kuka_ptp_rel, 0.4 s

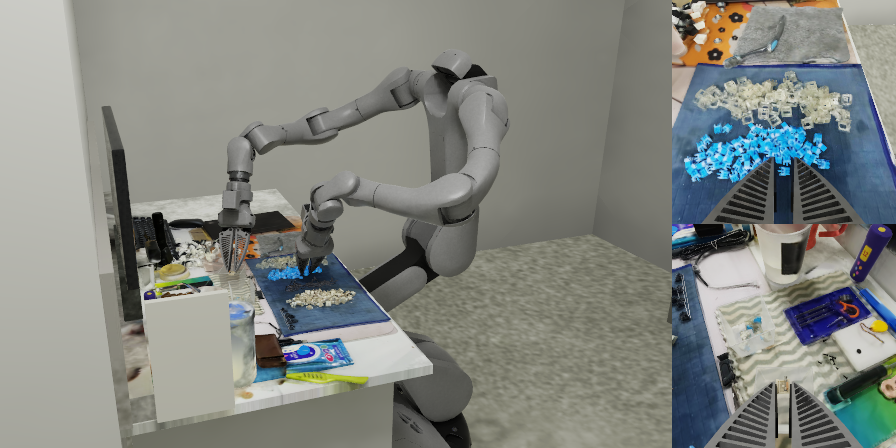R joints -26 -28 -58 -76 18 -55 50, 644 -23 65, 23 47 -86, 90 -44 0, 13. L joints 42 48 61 -112 -19 42 -53, 428 -23 26, -2 -59 -81, -100 3 0, 17. Camera 969 1680 816, -33 -88 -34, -94 35 0

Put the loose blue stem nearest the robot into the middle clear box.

R: PTP_REL {A1 -0.09, A2 0.64, A3 -0.07, A4 0.63, A5 -0.14, A6 -0.14, A7 -0.65}
R: GRIP(25.7)
L: PTP_REL {A1 0.22, A2 0.03, A3 0.16, A4 -0.03, A5 0.30, A6 -0.12, A7 0.42}
L: GRIP(12.3)
